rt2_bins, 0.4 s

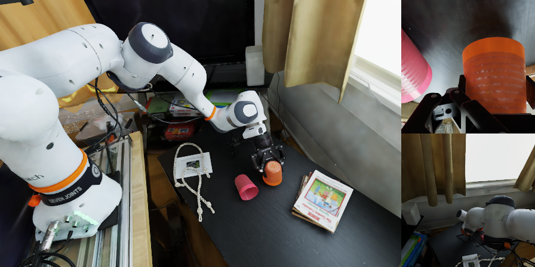R 579 39 60, 0 -69 -72, 100 0 0, 68. Camera 289 -358 771, 8 73 -68, 95 -27 -18

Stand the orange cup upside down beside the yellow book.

0 129 128 120 129 128 127 172
